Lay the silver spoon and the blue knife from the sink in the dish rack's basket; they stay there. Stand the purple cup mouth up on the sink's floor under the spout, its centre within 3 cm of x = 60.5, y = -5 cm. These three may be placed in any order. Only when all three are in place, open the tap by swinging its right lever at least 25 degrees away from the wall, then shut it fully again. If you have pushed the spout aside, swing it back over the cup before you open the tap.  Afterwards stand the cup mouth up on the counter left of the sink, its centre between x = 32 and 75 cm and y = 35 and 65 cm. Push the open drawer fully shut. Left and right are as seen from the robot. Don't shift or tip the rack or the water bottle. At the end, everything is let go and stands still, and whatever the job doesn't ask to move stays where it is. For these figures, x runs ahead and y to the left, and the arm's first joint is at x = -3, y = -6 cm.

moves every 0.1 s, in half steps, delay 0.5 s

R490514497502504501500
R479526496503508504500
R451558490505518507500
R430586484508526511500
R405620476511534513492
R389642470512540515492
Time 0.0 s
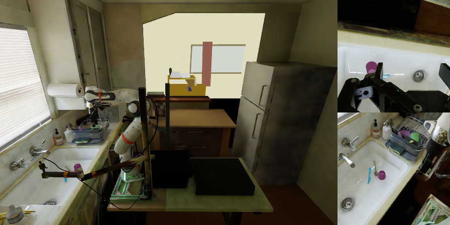C521 R339666587505598481518480404085e445606555

R381656468514546516490
R381660468514548516500
R380660472514548516493
R379660474511548517500
R377658477511548517492
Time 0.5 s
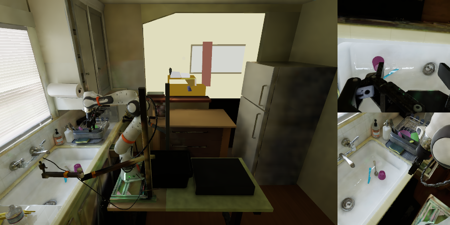C521 R328678586497599486507486401079e442605555

R376660479511548517500
R373662480514548516492
R372664482514548516500
R377654486515544514493
R398618493510534512500
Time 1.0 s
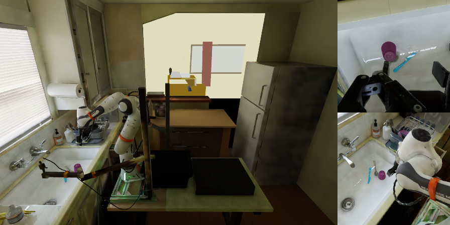C521 R306708579484599498480495402068e424600554

R397608494507532513500
R413578498505526512500
R400594493509530514500
R420572495508522511500
R403596488509528514500
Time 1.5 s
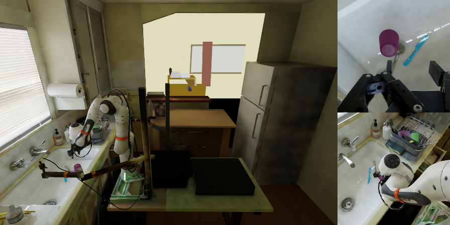C521 R286736574476596513454500411057e390601554

R393616485511530514493
R381638486511534517493
R387642487512526515494
R399636491511520513500
R421604500508512511500
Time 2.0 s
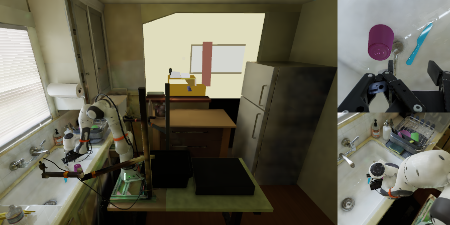C521 R273753572473594522439501421055e367611552

R439572505504506509500
R457536509501502507500
R469510509499502506500
R477498506
R483494502
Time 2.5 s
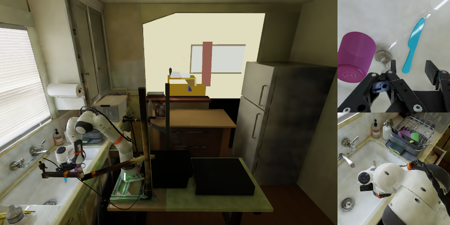C521 R259775568473591533425502433047e347630539

R487494503
R490496502
R492498503
R495500502
hold
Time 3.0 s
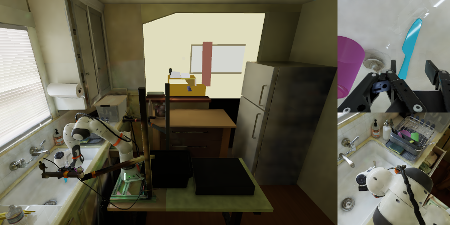C521 R254783569472589535425502434047e341639536

hold
hold
hold
hold
hold
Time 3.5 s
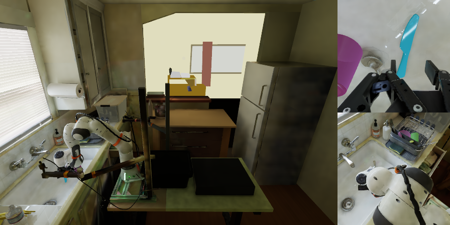C521 R253782569470589534424500435047e341639536

hold
R495510504
R491522513
R486534518
R484540519
R484538514
R486534511
R487526507
R489518503
R490514502
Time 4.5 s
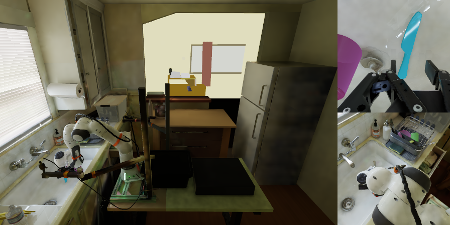C521 R252784571470589534424499435047e340641536

R490514502
R492516503
R492516503
R495512502
R496508500
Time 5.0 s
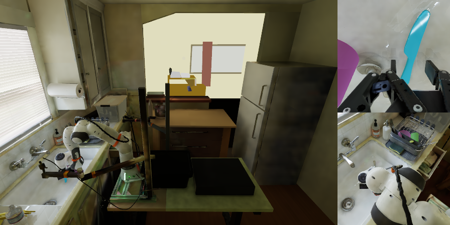C521 R250790573470589534423499436047e337647537

R496504498
hold
hold
hold
hold
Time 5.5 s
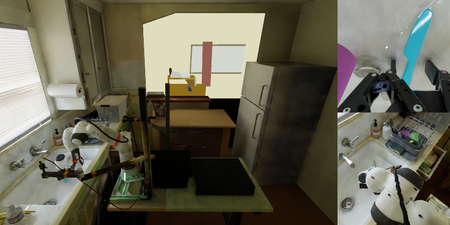C521 R249792574470589534423499436047e336649538

hold
hold
hold
R503502499
R503502499
R503502499
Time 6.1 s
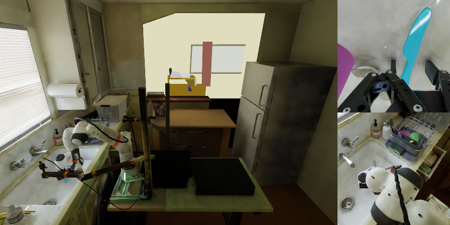C521 R248792574470589534424499435047e335649538

R503502499501502498460
R503502499501502498460
R500500500500500500460
R500500500500500500465
R503498499500500500474
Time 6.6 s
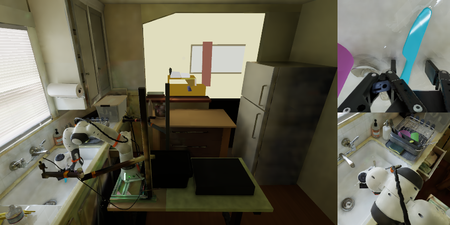C521 R248792574470589534424499435047e335649538

R504492497500500500483
R505492496500500500488
R505492496500500500488
R507484495500498500488
R511476492502498501490
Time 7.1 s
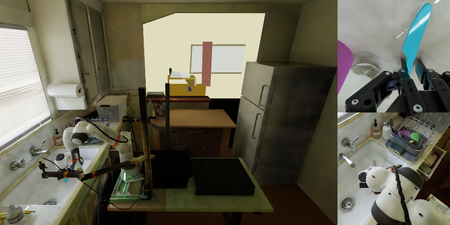C521 R248792575470589534424499435015e335649539

R525448499507490499490
R539420507513484500490
R560378531520476497490
R576346548523470494490
R590326571521468490490
R599318587515468488490
R604320594512470486490
